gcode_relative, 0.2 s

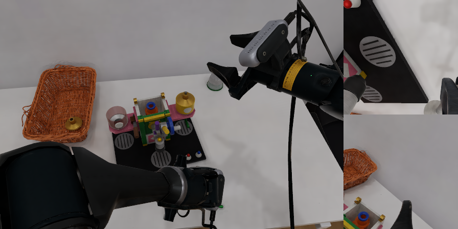R 380 -152 382, 77 59 -24, 64 -70 34, 67. L 239 -22 87, 40 20 -90, -89 32 -32, 6. Camera 8 -5 695, 60 -7 -80, -11 -99 0

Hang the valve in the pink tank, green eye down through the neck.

T1 G91 G1 X0.0 Y0.0 Z0.0 A0.0 B0.0 C0.0 S66.7
T2 G91 G1 X0.3 Y-0.5 Z0.6 A0.0 B-0.1 C0.0 S0.0
